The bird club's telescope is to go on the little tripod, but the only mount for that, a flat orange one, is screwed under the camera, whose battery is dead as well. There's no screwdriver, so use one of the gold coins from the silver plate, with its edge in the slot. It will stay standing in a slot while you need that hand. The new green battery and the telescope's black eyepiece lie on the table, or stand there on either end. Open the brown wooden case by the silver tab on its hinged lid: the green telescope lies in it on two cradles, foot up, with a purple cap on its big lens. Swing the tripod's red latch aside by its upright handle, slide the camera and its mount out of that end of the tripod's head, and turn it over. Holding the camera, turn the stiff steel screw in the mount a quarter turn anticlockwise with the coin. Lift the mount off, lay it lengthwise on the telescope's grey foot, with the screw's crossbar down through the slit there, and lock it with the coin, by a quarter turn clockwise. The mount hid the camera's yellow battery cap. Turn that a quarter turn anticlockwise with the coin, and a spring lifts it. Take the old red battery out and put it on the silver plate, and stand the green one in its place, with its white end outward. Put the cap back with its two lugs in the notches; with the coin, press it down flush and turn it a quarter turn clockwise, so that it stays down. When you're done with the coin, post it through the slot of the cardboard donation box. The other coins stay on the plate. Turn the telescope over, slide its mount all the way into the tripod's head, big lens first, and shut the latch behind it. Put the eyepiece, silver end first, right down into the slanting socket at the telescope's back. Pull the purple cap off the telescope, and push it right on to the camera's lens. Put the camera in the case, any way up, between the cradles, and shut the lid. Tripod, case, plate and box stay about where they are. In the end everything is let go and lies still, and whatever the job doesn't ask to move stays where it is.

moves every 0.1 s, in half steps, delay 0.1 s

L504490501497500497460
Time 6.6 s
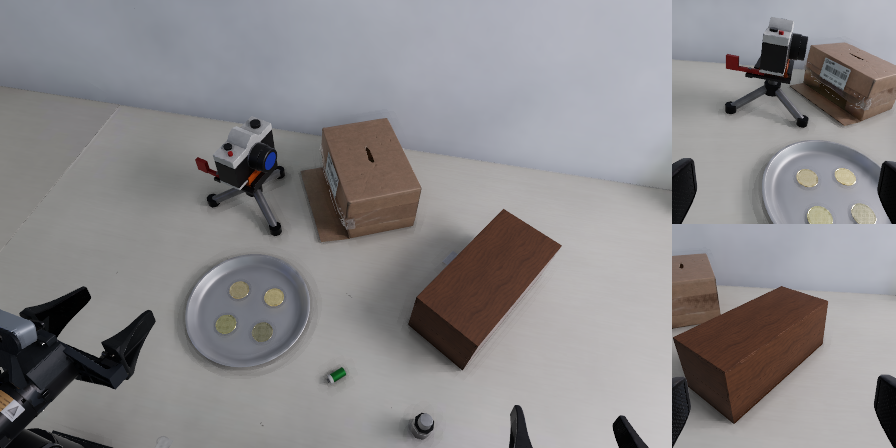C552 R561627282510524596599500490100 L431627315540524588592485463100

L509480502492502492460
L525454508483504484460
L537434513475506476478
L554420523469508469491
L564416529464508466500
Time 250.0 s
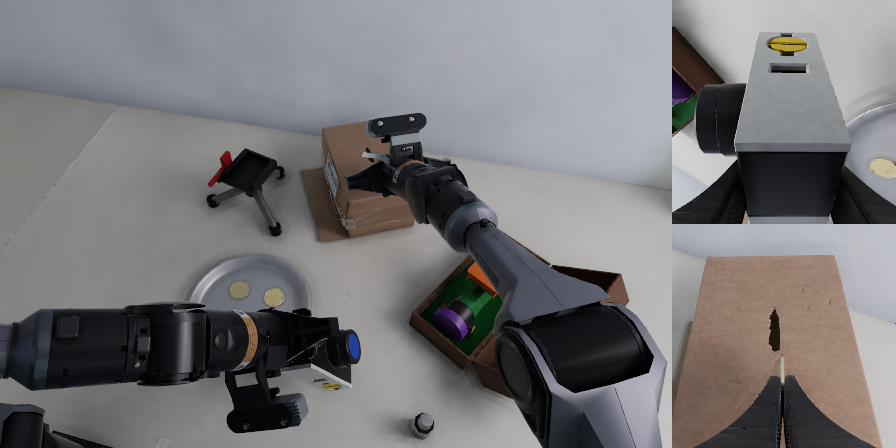C552 R520637385483560578598501521001 L491635308540584538409542503042

R497498503 L491508490505522548490
R497496503 L488508487503522549490
R497496505 L486510485500522548490
R497496505 L485510481500522546490
R497496505 L483518484498518540490
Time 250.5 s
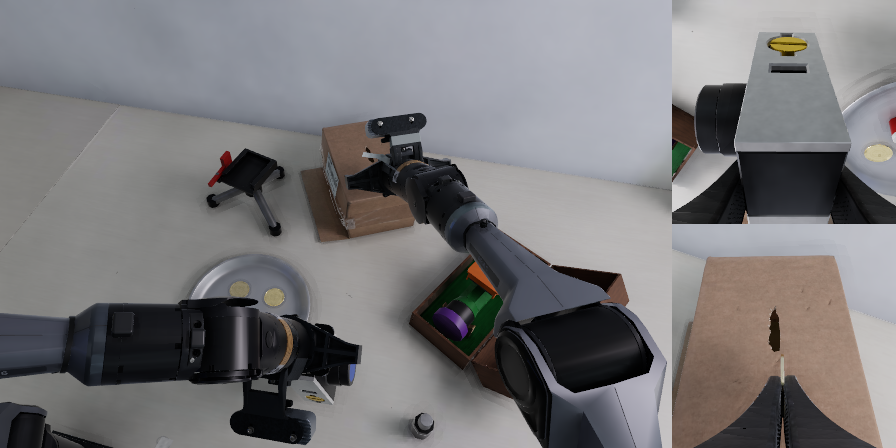C552 R520637385483560578598501521001 L493637305522591534403515520042

R497498503 L480524487499516535490
R497498503 L480530493498508525490
R499498502 L479528499499502519490
L480526501500498515490
L482520503501498512490
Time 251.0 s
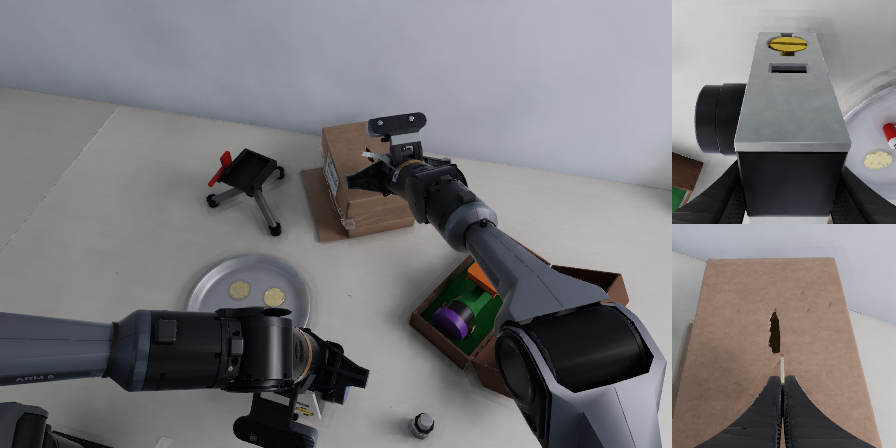C552 R520637385482559578598501521001 L493641302512594532404503529042

L482520503501498510490
L480520503501498510490
L481522505503498510490
L479518506503496510490
L479516506503496510490
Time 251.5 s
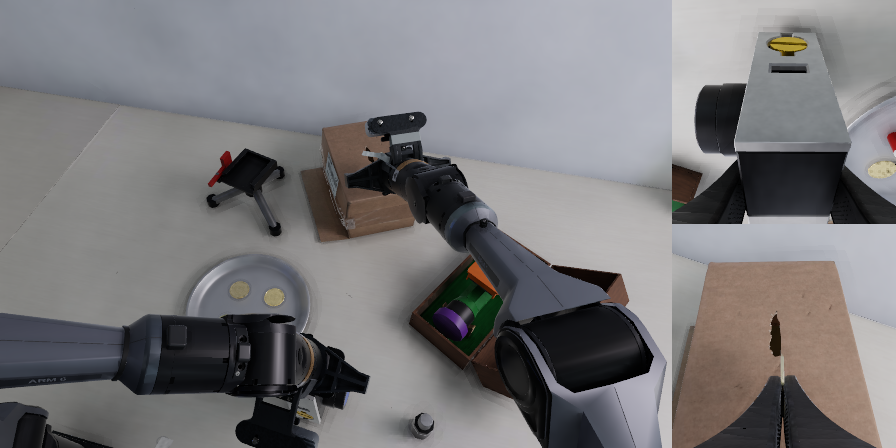C552 R520636385482559579598501522001 L493645302512594531405503530042

L479514506503496510490
L481512507503498510490
L481510507503498510490
L479506508503498510490
L479506508503496510490
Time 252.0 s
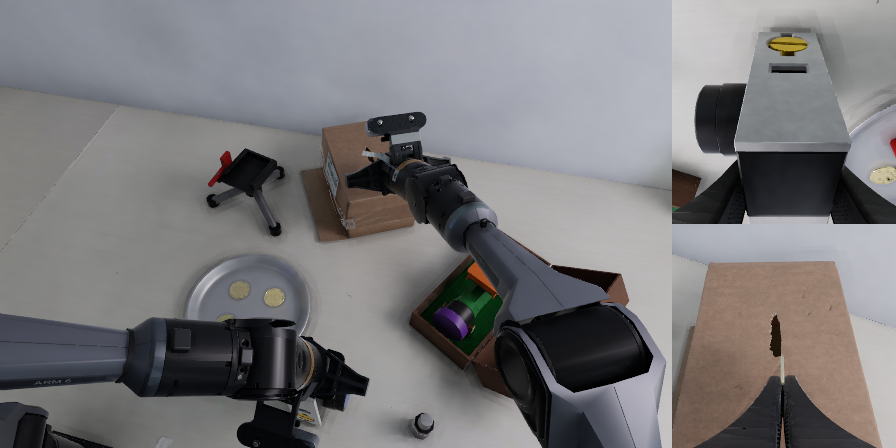C552 R520637385482559579598501522001 L493646301513594531405503530042

L479506508503496512490
L479504508503496512490
L479504508503498512490
L479502508503498510490
L479502508503498510490
R498502507 L479504508503498510490
R494502516 L477506508503496512490
R488502534 L477510508503496512490
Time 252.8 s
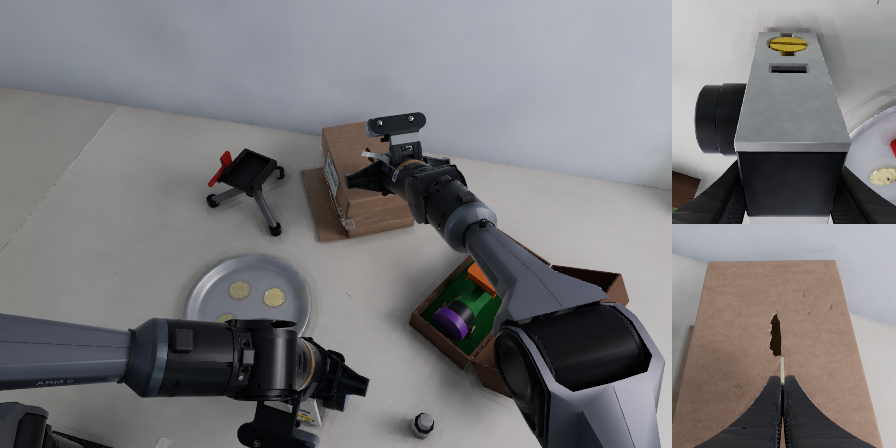C552 R520637386482559579598501522001 L493646301512594531404503529042

R483500546 L475512509503496512490
R488500534 L475512509503496512490
R489502530 L475512509503496512490
R489504528498498499500 L476512511503496512490
R489504530 L474514511503496512490
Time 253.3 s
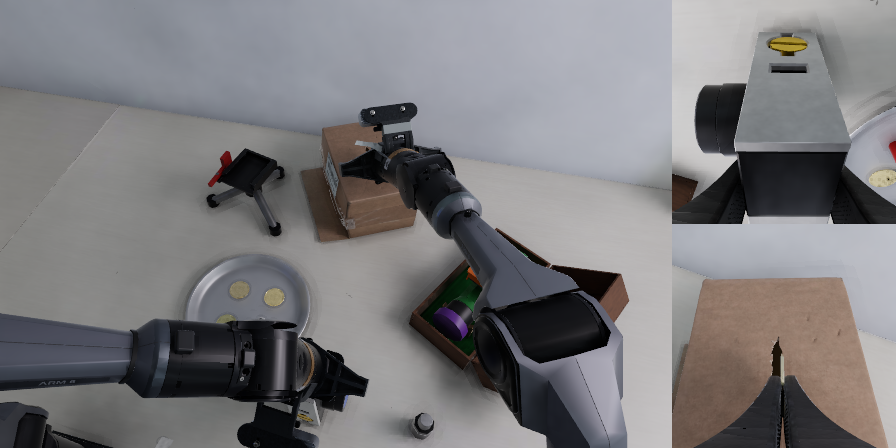C552 R517638394482558579598501522001 L493647302512594531404502529042

R491502521 L474514511503496512490
R494502516 L474514511503496512490
R495502514 L474514511503496512490
R495502514 L473516509504496514490
R495504514 L473514507502498514490
